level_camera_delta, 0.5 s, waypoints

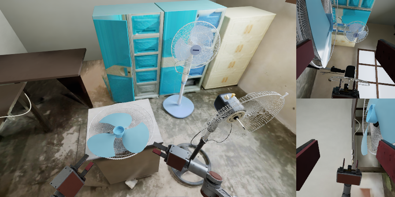R 35 698 341, -88 -1 47, 0 100 1, 65. L -307 725 285, 46 6 89, -5 -99 10, 69. Base. Camera 885, 0 70 71, 100 0 0

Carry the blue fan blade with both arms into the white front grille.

R505493497499501500519 L498486495498500500514 B500500500
